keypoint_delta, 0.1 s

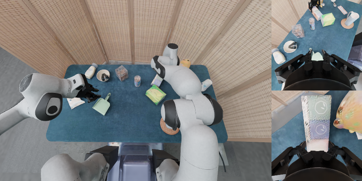R 232 838 520, -1 100 -2, 85 -1 -53, 85. L -250 607 237, 42 88 22, 46 0 -89, 35. Camera 869, -1 92 39, 100 1 0

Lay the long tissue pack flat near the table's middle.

R498504498501500502504501507 L500500500502500496498500504
